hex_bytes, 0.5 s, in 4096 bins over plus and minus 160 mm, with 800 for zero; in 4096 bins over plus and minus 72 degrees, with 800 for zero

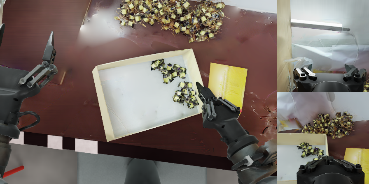R 147 673 46, -40 51 76, 91 35 24, 2. L -200 480 130, 15 25 96, 99 0 -15, 89. Camera 708, 0 100 4, 100 0 0

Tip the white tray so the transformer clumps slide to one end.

7EB7518697067FA669FFF800800800800800800000
